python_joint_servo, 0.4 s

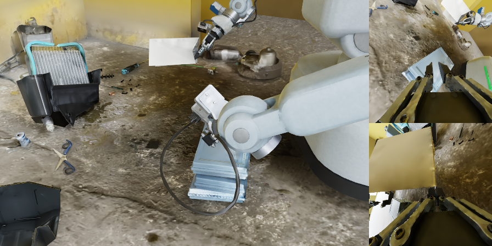R joints -63 9 -31 84 110 8 -31, 350 -405 180, 65 46 -60, -2 -78 -62, 2. L joints 63 -30 1 -87 -47 21 54, 340 187 217, 11 -82 -57, -71 -46 53, 16. Camera 424 926 691, -2 -85 -52, -100 3 0
right.servo_j([-1.107, 0.163, -0.544, 1.471, 1.912, 0.134, -0.547])
right.gripper.move(0.002)
left.servo_j([1.095, -0.529, 0.015, -1.521, -0.823, 0.368, 0.938])
left.gripper.move(0.016)

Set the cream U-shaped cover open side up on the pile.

right.servo_j([-1.127, 0.237, -0.498, 1.482, 1.925, 0.076, -0.598])
right.gripper.move(0.000)
left.servo_j([1.070, -0.579, 0.010, -1.444, -0.902, 0.403, 1.016])
left.gripper.move(0.021)
